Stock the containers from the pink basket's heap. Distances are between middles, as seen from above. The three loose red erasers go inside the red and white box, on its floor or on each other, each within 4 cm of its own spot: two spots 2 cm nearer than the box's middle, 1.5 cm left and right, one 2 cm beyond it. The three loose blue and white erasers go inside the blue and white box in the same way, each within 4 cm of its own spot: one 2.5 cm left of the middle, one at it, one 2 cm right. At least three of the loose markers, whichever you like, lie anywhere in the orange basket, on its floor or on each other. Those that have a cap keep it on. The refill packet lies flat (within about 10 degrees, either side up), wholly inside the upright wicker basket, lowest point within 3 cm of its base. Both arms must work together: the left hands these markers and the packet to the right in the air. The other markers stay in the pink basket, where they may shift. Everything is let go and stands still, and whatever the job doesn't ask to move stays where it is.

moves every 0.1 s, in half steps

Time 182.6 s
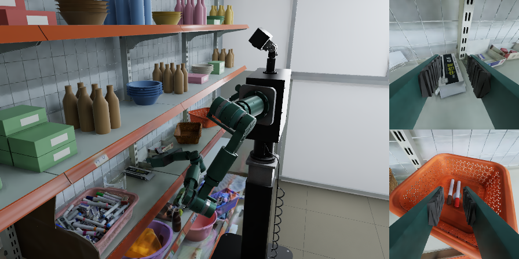C520 R535658813428558539548501588028e604653728 L439663593425535556560499580036e495650481

L493500470
L492498473499498498500
L492500473
L492500473498498501500
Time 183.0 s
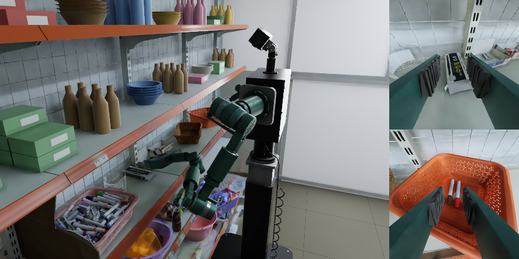C520 R535658813428558539548501588028e604653728 L437663587424535555558499581036e495648476

L492500473498496501500
L495500480
L494500478499498498495
L493498475499498498495
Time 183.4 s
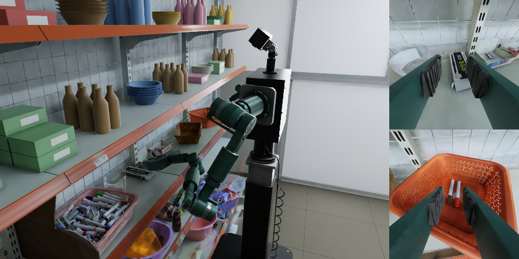C520 R535658813428558539548501588028e604653728 L436662582423536553557500582033e496647472

L492498473e512498479
L493500470500496500500e515500480
L494500472
L492500473
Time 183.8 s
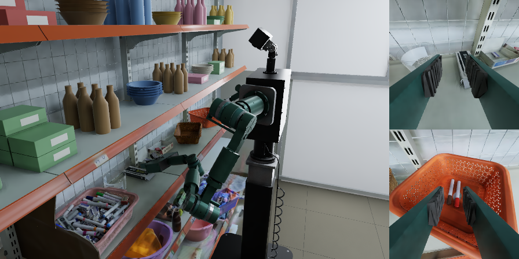C520 R535658813428558539548501588028e604653728 L435662576422536551555500583033e497647468

L492500473499498498500
L495500480
L495498480500496500500
L494500474
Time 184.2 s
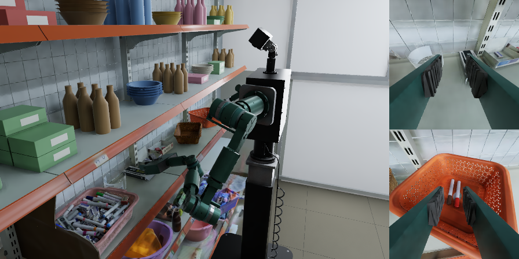C520 R535658813428558539548501588028e604653728 L434662571422537550554499584033e498645464

L494500472499498498500
L491500471
L492500473498496501500e514498482
L494500472e517500483
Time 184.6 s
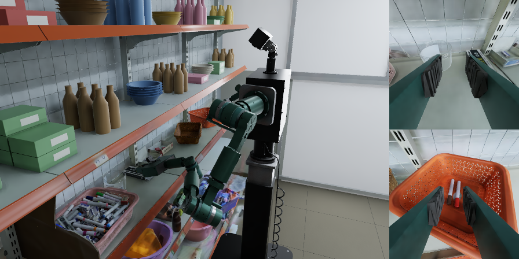C520 R535658813428558539548501588028e604653728 L432662565421538548552500586033e499643459

L494500474499498498500
L495500480
L495498480
L494498474500496500500
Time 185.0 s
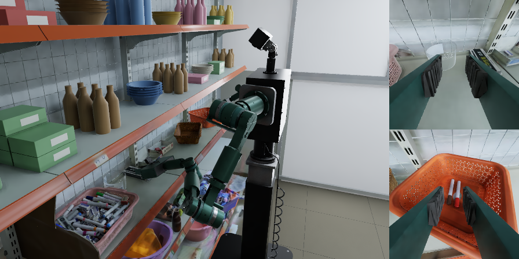C520 R535658813428558539548501588028e604653728 L431662560421538547551500586033e500641455

L494500472e512496483
L493500475499498498500
L494500472
L494498472500496500500
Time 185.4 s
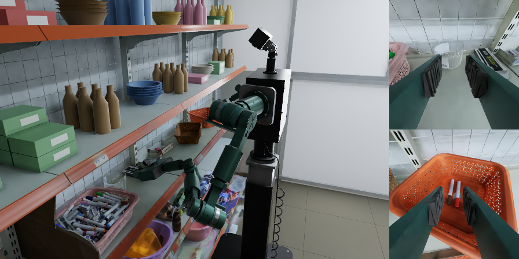C520 R535658813428558539548501588028e604653728 L429662554420539545549500587033e501639451

L494500472e510494484
L495500480
L495500480499498498500
L493498477
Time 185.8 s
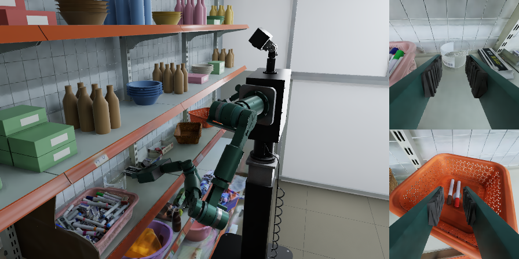C520 R535658813428558539548501588028e604653728 L428661549419539544547500588033e503637447

L494500472499496498500
L494500472
L494498472499498498500
L494498472497496499500e515494484
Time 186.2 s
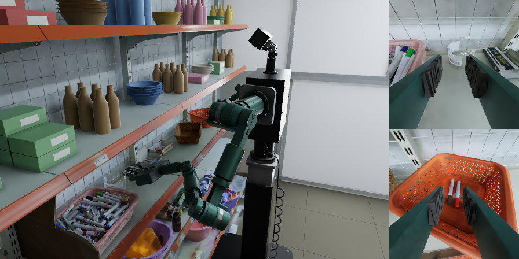C520 R535658813428558539548501588028e604653728 L426661543418541541545500589032e503634443

L494500472e518496487
L496502482
L495500480500498500500
L495498476500496500500
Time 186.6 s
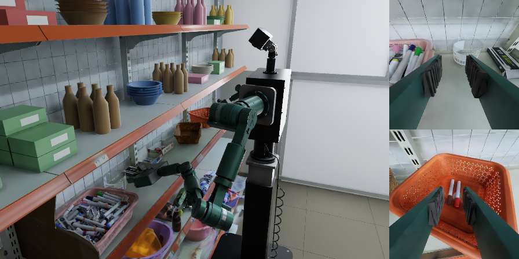C520 R535658813428558539548501588028e604653728 L425661538418541540544500590032e506633440

L494500474
L494500472499496498500
L494500472
L494498472499498498500
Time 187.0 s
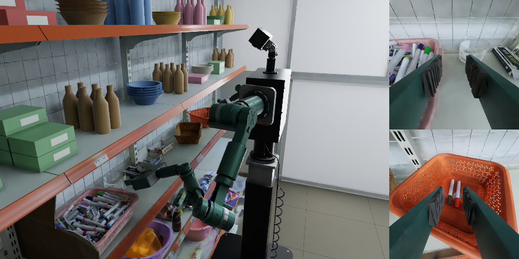C520 R535658813428558539548501588028e604653728 L424661532417542538542500591032e507630436

L494498472499496498500
L495500480e514496491
L497500479e515494489
L494500474499498498500
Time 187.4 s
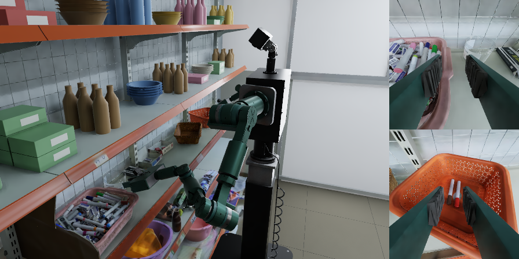C520 R535658813428558539548501588028e604653728 L423661527417543536540500592032e509627433

L494500474499496498500
L494500474
L495500471499496498500
L495500471
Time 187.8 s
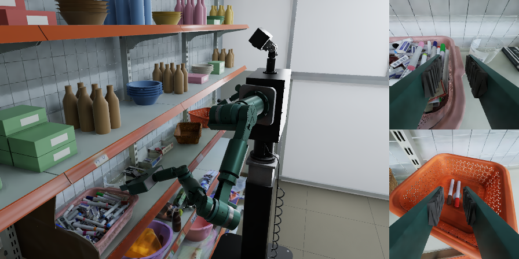C520 R535658813428558539548501588028e604653728 L422661522417544534538500593032e510623430

L494500472500496500500
L495500480
L495498480499498498500
L494498474499496498495
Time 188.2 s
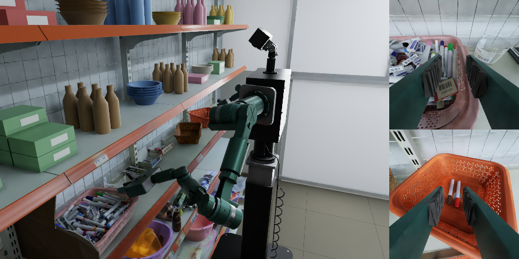C520 R535658813428558539548501588028e604653728 L420660516416544531535500594031e511620427

L496500473e513490490
L496500473499496498500
L495500471
L494500472499496498500
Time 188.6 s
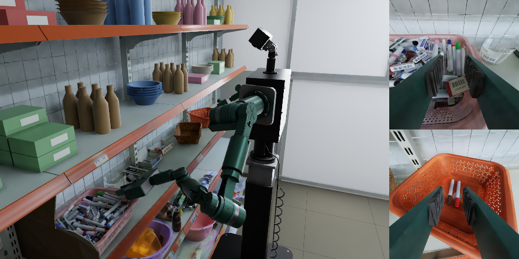C520 R535658813428558539548501588028e604653728 L420660511416545529533500594029e513617425

L494500474
L497500479
L497500479499496498500
L495500476
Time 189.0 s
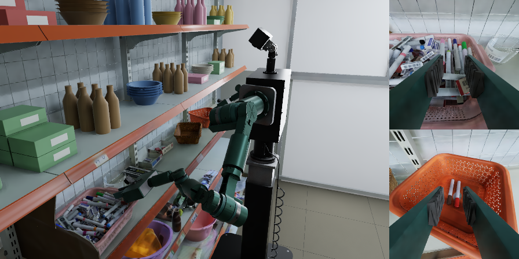C520 R535658813428558539548501588028e604653728 L419660506416546527531499595029e513614423

L496500473499496498500
L495500471
L495500471499496498500
L495500471499494498500
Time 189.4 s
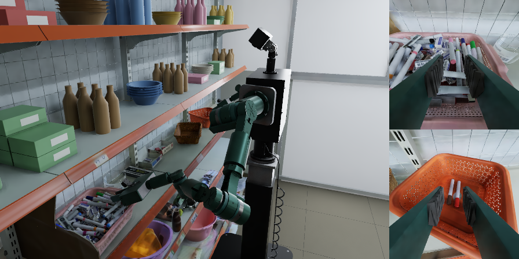C520 R535658813428558539548501588028e604653728 L418660500416548525528500596029e515610420

L496498473e513492494
L497498479499498498500
L497500479499496498500
L495500476
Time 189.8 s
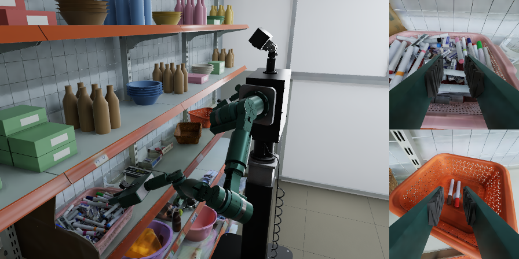C520 R535658813428558539548501588028e604653728 L417660495415548522525500597029e516608419

L494500474499496498500
L495500471
L495498471499496498500
L495500471499494498500
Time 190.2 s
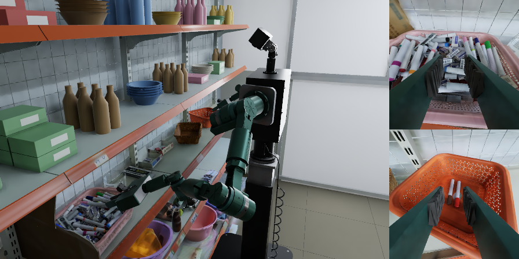C520 R535658813428558539548501588028e604653728 L416660489415550519522500597029e518605417

L496500473
L497500479500496500500
L497500479499496498500
L494498474499496498500
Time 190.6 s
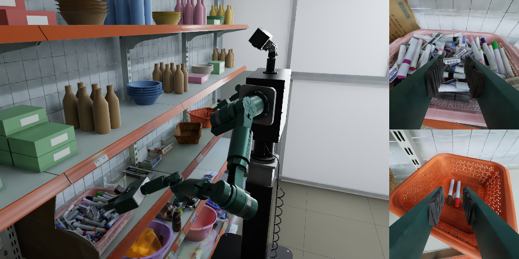C520 R535658813428558539548501588028e604653728 L415659484415550517519500598029e519602416

L496500473499496498500
L496500473501496497500
L496500473501496497500
L496500473499496498500
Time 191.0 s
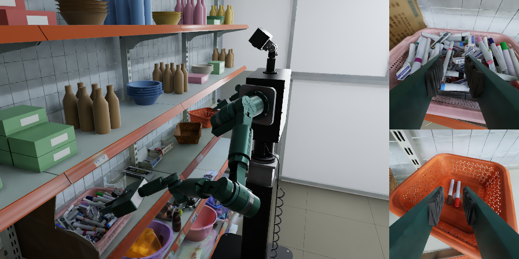C520 R535658813428558539548501588028e604653728 L414659478416552514516499599029e520599415

L496500473499496498500
L496498473499496498500
L496498473499496498500
L496500473499496498500
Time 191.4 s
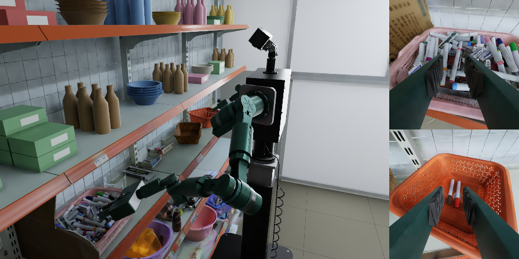C520 R535658813428558539548501588028e604653728 L413659472416553511513500599029e521596414

L498500486
L499500487500498500500
L496500482500496500500
L498500481
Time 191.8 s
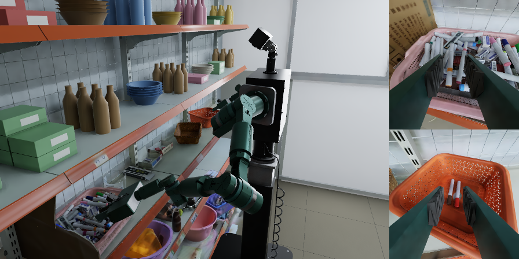C520 R535658813428558539548501588028e604653728 L412659469416553510511500599029e522595413

L499498483501496497500
L497500484
L498500486e506502499
L499500487
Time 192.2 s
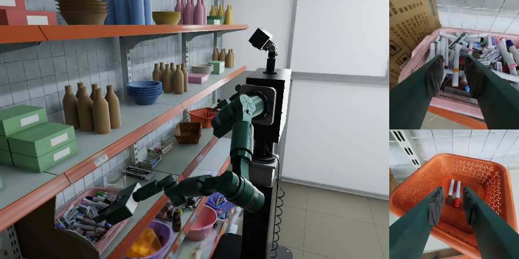C520 R535658813428558539548501588028e604653728 L412659465416554508510499600029e523594413

L499500487500498500500
L498500490
L499500494
L499500494499498498500
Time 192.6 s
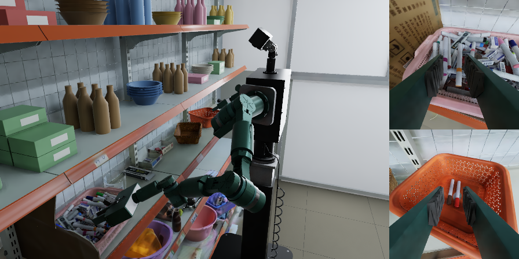C520 R535658813428558539548501588028e604653728 L411659464417554508509499600029e524594412

L498500492
L498498492
L498500492
L498500492500498500500
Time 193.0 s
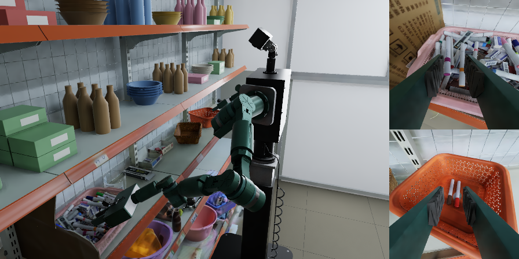C520 R535658813428558539548501588028e604653728 L411659462417555507508500600029e523593412

L498500490
L498500490
L500498491500498500500
L500498491
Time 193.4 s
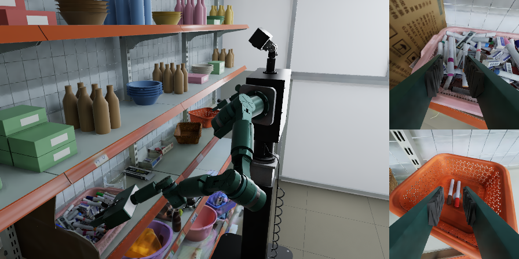C520 R535658813428558539548501588028e604653728 L411659460417555506507500600029e524592412

L498500492
hold
hold
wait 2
L502510499499498498500
